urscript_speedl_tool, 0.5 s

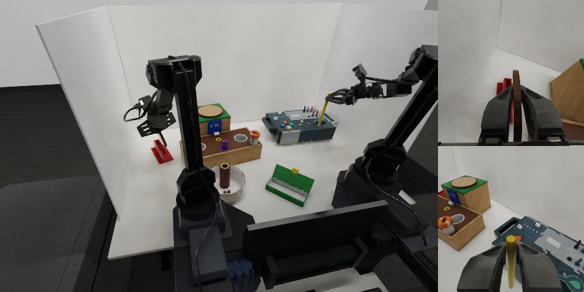R 476 377 867, -73 40 56, 61 0 79, 11. L -273 477 795, -34 52 78, 86 -17 49, 9. Camera 664, 0 59 81, 100 0 0

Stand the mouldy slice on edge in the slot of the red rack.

speedl(in_tool([0.000, 0.000, 0.000, 0.00, 0.00, 0.00]), a=5) # right
rq_move(255) # right
speedl(in_tool([0.005, 0.000, 0.040, 0.11, 0.01, 0.14]), a=5) # left
rq_move(255) # left
